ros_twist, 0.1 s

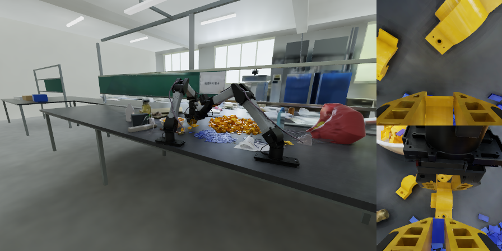R 317 248 115, 43 65 -62, 84 -55 1, 10. L 369 310 55, -12 -6 -99, 82 -56 -6, 25. Camera -863 -227 373, 88 41 -24, 42 -91 0

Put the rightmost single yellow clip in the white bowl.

right_twist: {linear: {x: 0.000, y: 0.000, z: 0.000}, angular: {x: 0.01, y: -0.03, z: -0.02}}
right_gripper: {position: 0.005}
left_twist: {linear: {x: 0.000, y: 0.002, z: 0.010}, angular: {x: 0.00, y: 0.00, z: 0.00}}
left_gripper: {position: 0.014}
